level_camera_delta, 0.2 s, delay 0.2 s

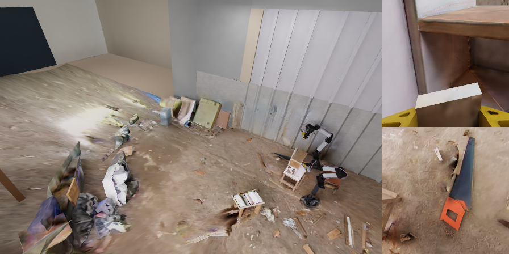R 1761 1784 2260, -42 89 19, 40 0 92, 94. L 1648 2016 1845, -59 55 59, -38 -84 39, 37. Camera 2089, 0 58 81, 100 0 0

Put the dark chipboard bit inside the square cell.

R500500500500500500501 L496493503504498503463
